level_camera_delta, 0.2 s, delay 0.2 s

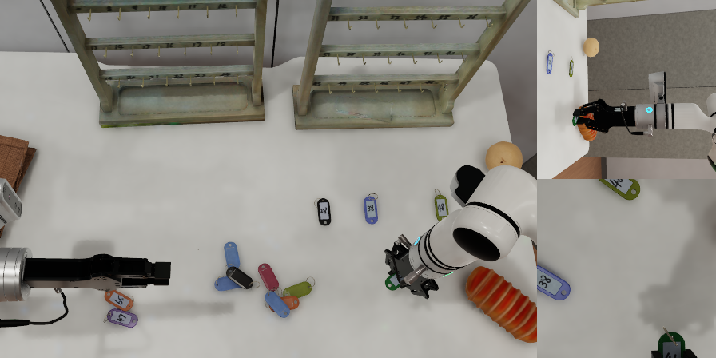R 242 797 147, 0 100 0, 62 0 -78, 21. L -98 578 107, 98 18 4, 18 -98 1, 36. Camera 866, 4 93 36, 100 -4 0

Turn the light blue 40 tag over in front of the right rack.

R515493531503488499495 L519550510500496519501
